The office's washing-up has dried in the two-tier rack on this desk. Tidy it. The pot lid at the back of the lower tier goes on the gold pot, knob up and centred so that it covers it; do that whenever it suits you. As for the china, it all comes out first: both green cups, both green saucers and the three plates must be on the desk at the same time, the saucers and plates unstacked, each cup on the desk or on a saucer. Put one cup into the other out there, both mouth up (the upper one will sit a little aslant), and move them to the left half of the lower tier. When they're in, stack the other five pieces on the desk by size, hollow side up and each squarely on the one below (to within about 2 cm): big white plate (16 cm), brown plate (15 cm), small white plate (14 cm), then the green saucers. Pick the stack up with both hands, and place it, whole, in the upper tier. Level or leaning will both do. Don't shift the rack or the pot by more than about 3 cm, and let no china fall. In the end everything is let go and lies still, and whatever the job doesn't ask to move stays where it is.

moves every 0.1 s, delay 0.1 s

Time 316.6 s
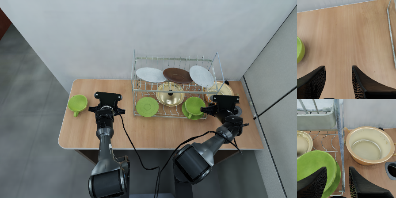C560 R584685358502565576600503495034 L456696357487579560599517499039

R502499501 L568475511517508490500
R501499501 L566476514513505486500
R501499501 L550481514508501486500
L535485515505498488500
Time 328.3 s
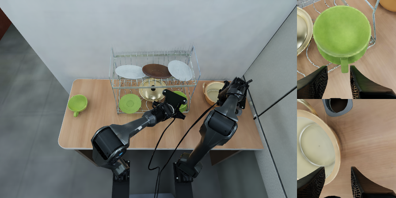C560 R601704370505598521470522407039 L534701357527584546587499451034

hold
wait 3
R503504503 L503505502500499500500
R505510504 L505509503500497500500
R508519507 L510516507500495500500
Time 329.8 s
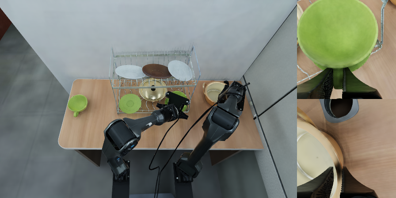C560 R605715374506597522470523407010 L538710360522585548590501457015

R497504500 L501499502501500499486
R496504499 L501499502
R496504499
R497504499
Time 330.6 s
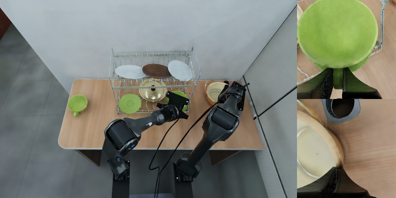C560 R606715374507597523471524407005 L538710361522585548590501457015

R486503505 L500476501
R481503507 L501473500
R478503508 L501478500
R478503508 L501484500
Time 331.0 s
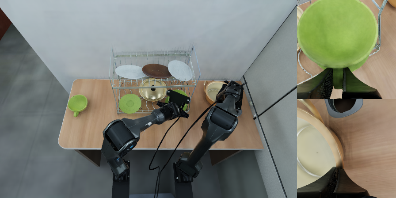C560 R603715376507597524471525407004 L538706361521585548590502457015

R478503508 L501488500
R478503508 L501489500
R479503508 L501489501
R479503508 L502489501
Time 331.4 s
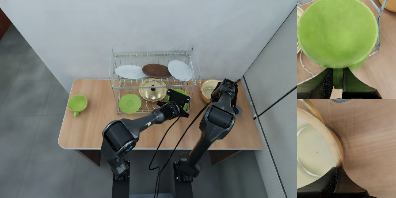C560 R596715379507597523471524407004 L538705361521585548590502457015

R479503508 L502491501
R479503508 L501494500
R483503506 L500498500
R486503505
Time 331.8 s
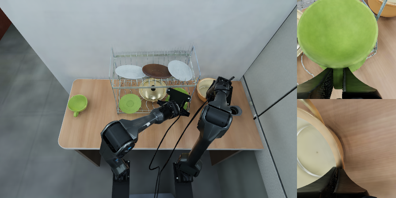C560 R591715381507597523471524407004 L538703361522585548590501457015

R491503503
R495503501
R496503500
R497503500
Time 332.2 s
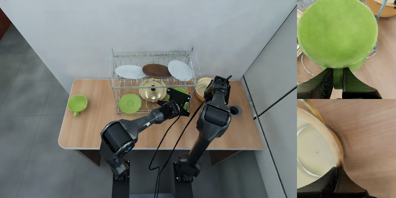C560 R589715382507597523471524408004 L538703361522585548590501457015

R497503500
R497503500
R497503500
R497502500
R498502500
R498502500499500501514 L492498496499499500490
R498502500499500501506 L483496493498498501490
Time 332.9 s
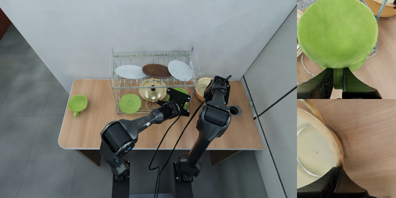C560 R588715382507597523471524408006 L538703361522585548590501457015

R498501499499500501521 L464492482495494503490
R501494500501501500516 L447492473492491504490
R501484499501501500518 L435493467489487504490
R501476498502501499510 L430494465487484503490
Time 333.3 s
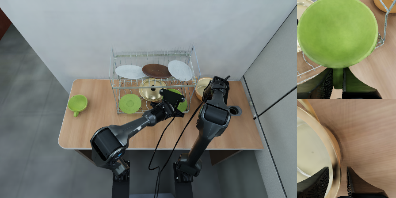C560 R587718382506598520471521407030 L527698355518587546593500464015

R500461496504498498505 L427497468486484502490
R499447494506494495500 L425498472487486501490
R498433491509487490500 L425501475489489500490
R497425488512481485500 L426503476491492499490
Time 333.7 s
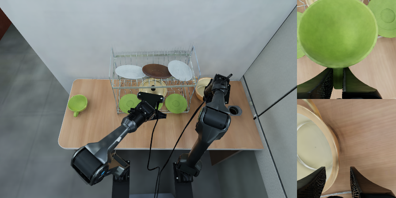C560 R586708379506597522474522406037 L502695346510592537598496482015

R496419490514478480500 L430506476494494497490
R495418491515478477500 L435508476496495496490
R490419495516477476496 L444509478500496494490
R487418499516477475500 L451510481503496493490
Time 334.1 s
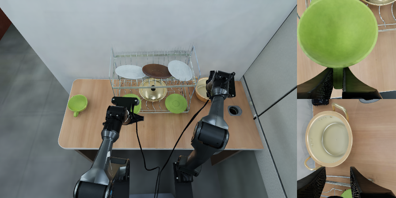C560 R583684376517591537502538407036 L477695340510594533599492493015

R480417503516476475500 L457510488508494491490
R476417505516475474500 L460509495512493490490
R469422507514473473500 L459509509514492488490
R464426509512471472500 L457510521516491487490
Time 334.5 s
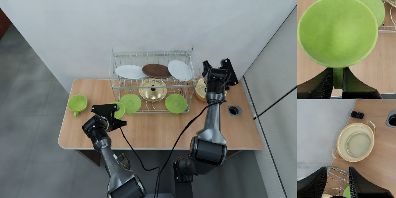C560 R575661378526578557539546420034 L460697336514589544599484502015

R458441516508470472495 L459519538512497489490
R454453522505469472495 L462527549508502492490
R449475529500469472500 L466534556505510502490
R446493534496470472500 L468537559503516511490
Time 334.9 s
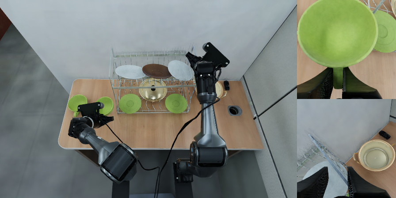C560 R562645383524567570572536440030 L448703345521582553596474504015

R445510535493473472500 L476540552503517515490
R445518534492476473500 L481542543502516516490
R449524527493479474500 L492537526501510510490
R453527521494480474500 L499532514500506504490
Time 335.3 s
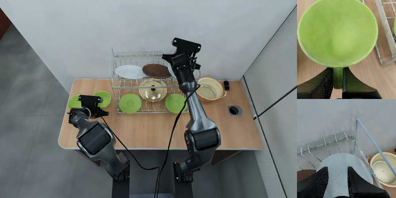C560 R539651397520569570595503470030 L436717363515584552598492484015

R467521513497485479500 L503522506
R478515507499489484500 L506516501
R490504504501494491500 L509511499499500496507
R498495504503497496500 L510508498499500496500
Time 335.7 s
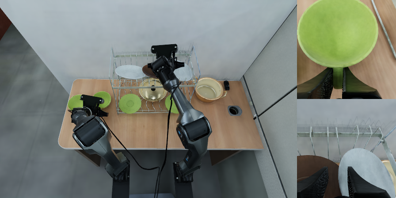C560 R527661400523570568597480488030 L433723366512584553598498480015

R501490504504498499500 L510507498499500496500
R501490504504498500500 L510506498499500496500
R502490503503499500500 L510506498499500495500
R502490503503499500500 L510506498499500495518
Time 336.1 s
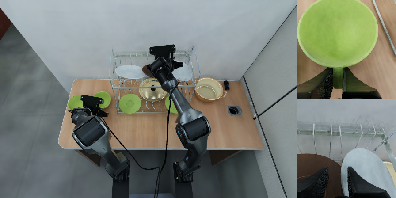C560 R526662400523569568597478490030 L433723366512584553598498481015

R502491503503499500500 L509505499499500496518
R502491502503500500500 L508505498499501497510
R502492502 L507505497
R502494500 L505504497
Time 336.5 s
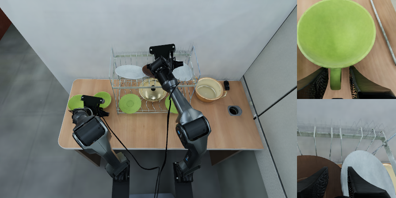C560 R526661401523568569597477490030 L435723366514583553598496481032

R501496500 L502503498
R501498499 L500501499499500500508
L500501499500500500508
hold
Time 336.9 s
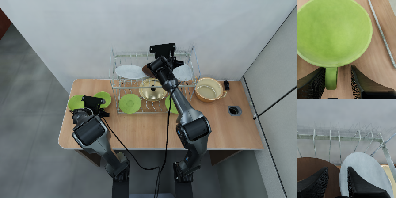C560 R526659401523567570597477490030 L436724366515584553598494481037

hold
hold
hold
hold
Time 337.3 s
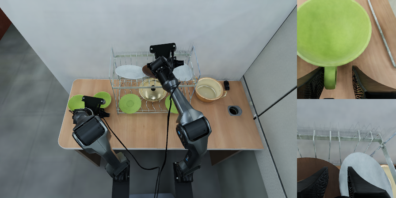C560 R526659401523567570597477490030 L436724366515584553598494480039

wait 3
R503506501 L498496498
R505510503 L498493497
R509517506 L498482492
R511521508499500501500 L496471487
R509518507500500501493 L503467485501494497500
